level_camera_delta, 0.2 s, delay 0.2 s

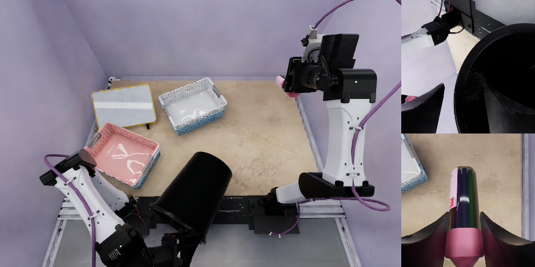R 308 467 452, -2 61 79, 100 0 2, 41. L -18 655 -4, 80 59 11, -60 79 11, 55. Camera 857, 0 87 48, 100 0 0

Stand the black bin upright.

R500500500500500500459 L509498518501498498486
